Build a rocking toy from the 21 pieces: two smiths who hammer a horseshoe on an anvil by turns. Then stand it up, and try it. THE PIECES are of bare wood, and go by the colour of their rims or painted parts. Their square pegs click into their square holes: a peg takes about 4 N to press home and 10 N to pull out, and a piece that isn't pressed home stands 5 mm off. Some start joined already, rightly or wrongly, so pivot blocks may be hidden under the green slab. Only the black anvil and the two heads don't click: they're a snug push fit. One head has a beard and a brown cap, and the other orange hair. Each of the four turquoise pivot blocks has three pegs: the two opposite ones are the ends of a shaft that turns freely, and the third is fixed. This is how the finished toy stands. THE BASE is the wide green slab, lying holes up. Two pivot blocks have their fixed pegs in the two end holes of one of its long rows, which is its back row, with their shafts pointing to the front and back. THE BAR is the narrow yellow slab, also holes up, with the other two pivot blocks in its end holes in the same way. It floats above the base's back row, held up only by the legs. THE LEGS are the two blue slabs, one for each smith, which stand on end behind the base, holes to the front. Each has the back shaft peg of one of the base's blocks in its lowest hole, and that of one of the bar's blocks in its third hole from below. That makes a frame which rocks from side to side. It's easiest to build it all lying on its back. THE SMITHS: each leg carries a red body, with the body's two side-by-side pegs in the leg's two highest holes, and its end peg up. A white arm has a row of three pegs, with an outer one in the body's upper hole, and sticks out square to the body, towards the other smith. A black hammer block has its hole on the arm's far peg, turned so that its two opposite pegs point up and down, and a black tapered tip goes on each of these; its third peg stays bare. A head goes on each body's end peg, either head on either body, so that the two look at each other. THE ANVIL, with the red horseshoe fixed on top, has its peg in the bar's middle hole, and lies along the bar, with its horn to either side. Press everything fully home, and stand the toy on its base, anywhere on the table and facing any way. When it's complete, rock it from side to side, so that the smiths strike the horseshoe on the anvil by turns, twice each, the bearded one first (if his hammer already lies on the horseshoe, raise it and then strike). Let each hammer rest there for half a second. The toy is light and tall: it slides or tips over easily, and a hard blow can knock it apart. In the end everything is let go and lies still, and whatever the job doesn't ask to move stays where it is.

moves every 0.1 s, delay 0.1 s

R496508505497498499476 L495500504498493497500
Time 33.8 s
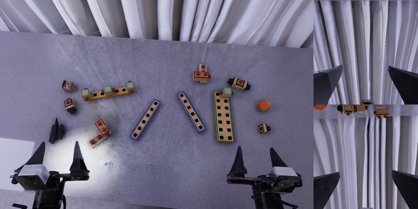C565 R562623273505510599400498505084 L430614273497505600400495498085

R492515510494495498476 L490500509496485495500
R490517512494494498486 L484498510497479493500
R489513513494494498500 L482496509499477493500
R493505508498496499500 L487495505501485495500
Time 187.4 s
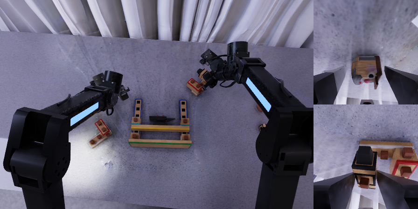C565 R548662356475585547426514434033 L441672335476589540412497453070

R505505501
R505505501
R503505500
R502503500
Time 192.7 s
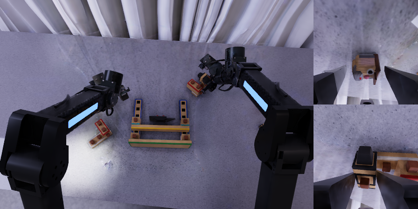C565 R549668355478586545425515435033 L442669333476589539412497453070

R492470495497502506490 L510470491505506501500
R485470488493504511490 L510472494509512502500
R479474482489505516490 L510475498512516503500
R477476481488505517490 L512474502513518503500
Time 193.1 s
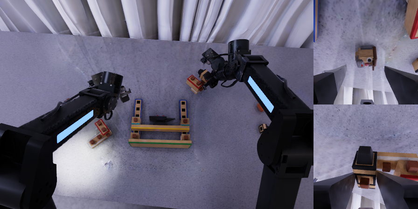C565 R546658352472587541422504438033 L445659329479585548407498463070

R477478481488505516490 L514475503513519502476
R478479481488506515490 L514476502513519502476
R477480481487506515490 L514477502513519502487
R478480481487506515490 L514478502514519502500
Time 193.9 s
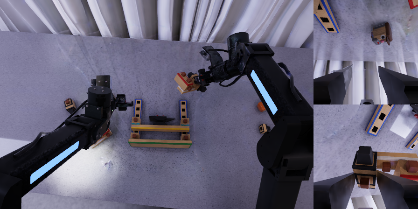C565 R531648340448583521419460457033 L453646327503566575400498506047

R478487481485506513490 L515481500514519502500
R478487482485506513490 L515481500514519502500
R479489481484506512490 L515481500515519502500
R480489481483505512490 L515482499515520502500
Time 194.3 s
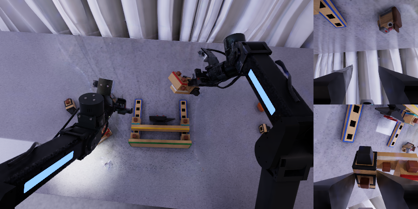C565 R524645333438577511423442473033 L457642326518555581404493526047

R480489482483505512490 L515482499515520502500
R480490481483506512490 L515482498514520502500
R480492481482506511490 L515483497514520503500
R480492481482506510490 L515486496514520503500
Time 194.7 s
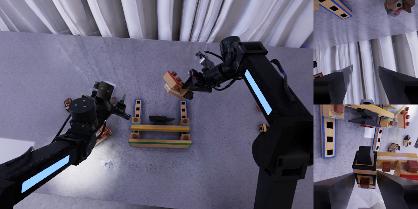C565 R518643327429571501430429491033 L461638325536543583412485546047

R480490482482505510490 L515488496514519503500
R480492481482505510490 L515488495514519502500
R480493481482505510490 L515488495514520502500
R481494482481505509490 L515489494514520503500
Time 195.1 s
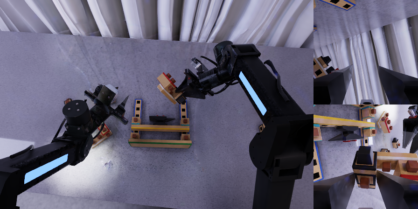C565 R511642321422562492437423512033 L465635323553532579424475561047

R481492483482505509490 L515490493514520503500
R481493482481505509490 L515491493514520503500
R482496482481505508490 L514493493513520503500
R481494484481505508490 L514494492513519503500
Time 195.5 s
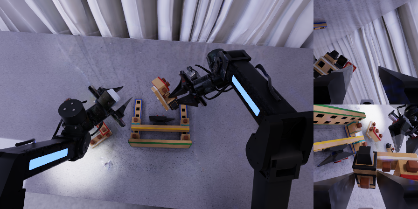C565 R505642315416553484445423533033 L469634321569523569441463572047

R482495484481505507490 L514496492513519502500
R482496485482504508490 L514498491513520502500
R483498485482504507490 L513499491513519502500
R485498488484504506490 L511500491511516502500
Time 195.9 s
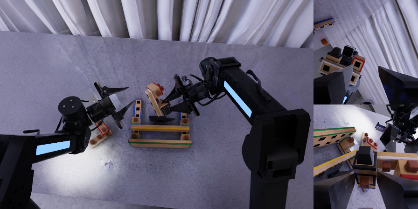C565 R498643309412543479453429552033 L473634320582515555458451576047

R488499490487503505490 L509500492509513502500
R493496494492502504490 L506500494505508501500
R494496495493502504490 L505500495504507501500
R494497495493501504490 L505501495504507501500
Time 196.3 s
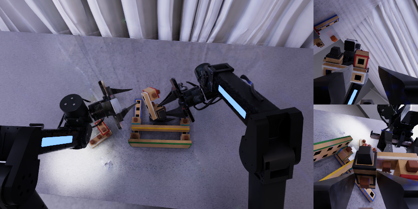C565 R495644306410538477456434561032 L475634318587513547467444576047

R493497494492501504490 L505502494504508501500
R492498494492501504490 L505503494504508501500
R493499493492502504490 L505502494504508501500
R493499494492502503490 L504502494504507501500
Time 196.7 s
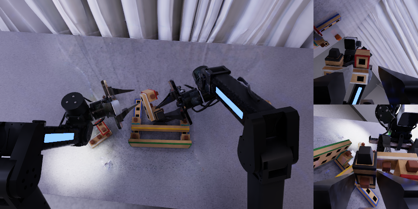C565 R493645304409534475458438566032 L477635318590511541474440575047

R496496497495501503490 L503501495502505500500
R497493499498500503490 L502501495501503500500
R498494499498500503490 L501500496
R499494498498500502490 L501500496
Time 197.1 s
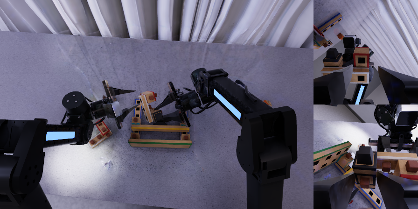C565 R492646304409533475459439568032 L477636317591511539476438574047

R499495498498500502490 L501500496
R499495498 L501500497
R499496499
R499497499
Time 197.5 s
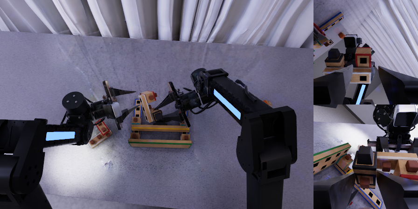C565 R492645304409532475460440569032 L477636316592511538477438575047

hold
hold
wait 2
L506502503500500497500
L511505506501500495500
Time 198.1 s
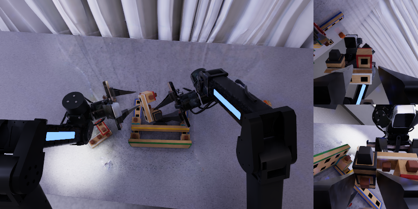C565 R492645304408531475460440569032 L478636317592510537476437574047

L514504507500500496500
L513500507
L510499507
L508501505
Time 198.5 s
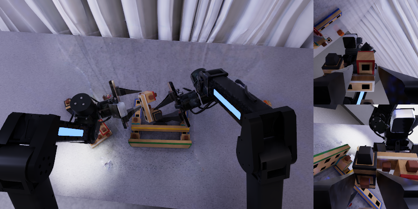C565 R492645304408531475460440569032 L483637318593506536476437574047

L507502504
L507502505
L507503505
L505503504
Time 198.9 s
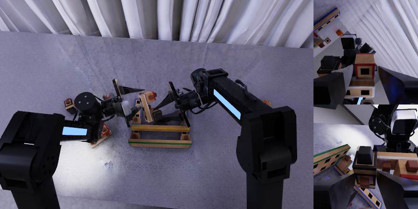C565 R492645304408531475460440569032 L486637319593506536476437574047

L503503503
L502503502498498499471
L502502502498499499471
L501501502498499500483
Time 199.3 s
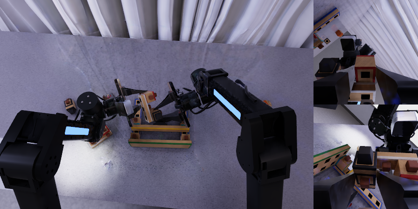C565 R492644304408531475460440570032 L487637319593506536475438574031

L501501502499499500488
L501501502499499500488
L501501502499499500488
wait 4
R500500500500500500522
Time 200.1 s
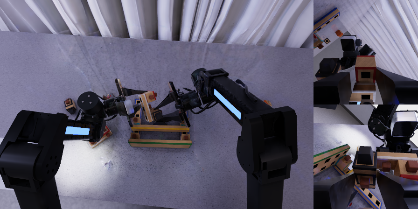C565 R492644304408531475461440570032 L487637320593506536475438575031

R500500501500500500522
R500501500500500500516
R502502501 L500498497
R502502501 L500498497
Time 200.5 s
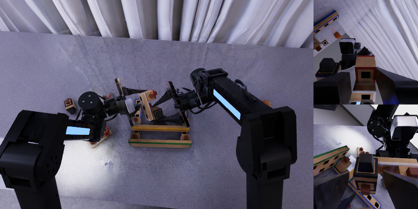C565 R491644303408530474461440569053 L487638321592507539473439575031

R502502501 L500499497
R502502501 L501499498
R501502501
R501502500
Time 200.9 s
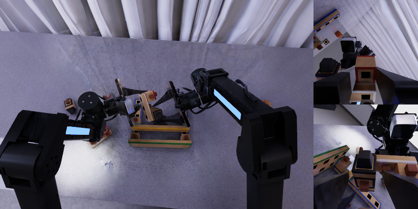C565 R492644304408530475461440570053 L487638320592507537474439575031

R501502500
R501502500
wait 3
R507498502
R515494504
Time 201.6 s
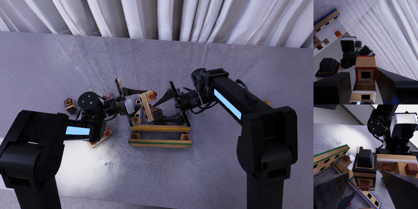C565 R493644304408531475461439569053 L487638320592507537474439575031

R524492507
R529491507
R527498504501502493500
R525505501504505486500
